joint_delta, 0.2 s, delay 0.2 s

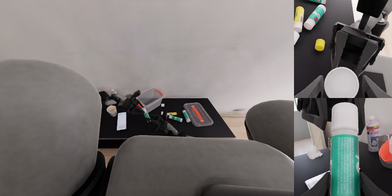R joints -4 41 -61 -93 31 -43 -24, 365 61 116, 37 91 19, 93 -34 -17, 29. L joints -47 66 -72 -101 49 -4 -58, 385 97 170, -16 -88 -45, -94 0 33, 39. Torso joints 280. Base. Camera 61 60 623, 70 2 -72, 4 -100 0

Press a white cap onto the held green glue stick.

R497501499496504502498471 L406472474468434653507501 B500500500
